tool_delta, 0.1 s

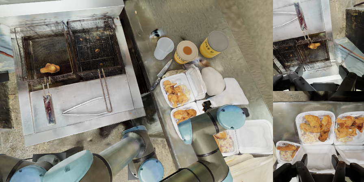R 467 722 78, 35 93 11, -29 0 96, 63. L -381 557 184, -4 89 46, -100 -3 -4, 87. Camera 965, 16 96 25, 99 -16 0

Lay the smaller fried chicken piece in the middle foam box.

R495496485500492499499
